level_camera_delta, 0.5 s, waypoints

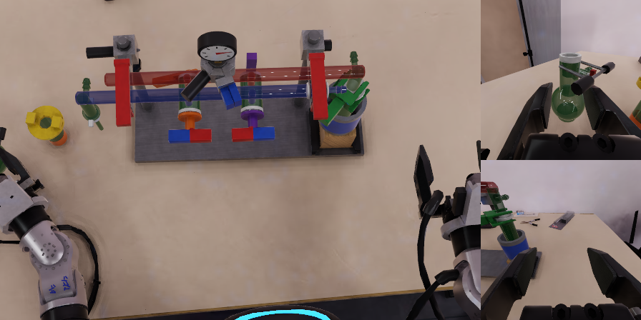R 260 765 235, -8 15 98, 100 0 8, 69. L -357 870 255, -63 0 77, 77 0 63, 39. Camera 927, 0 96 28, 100 0 0

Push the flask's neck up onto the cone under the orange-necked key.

R499500500499500499501 L495500508500500500499
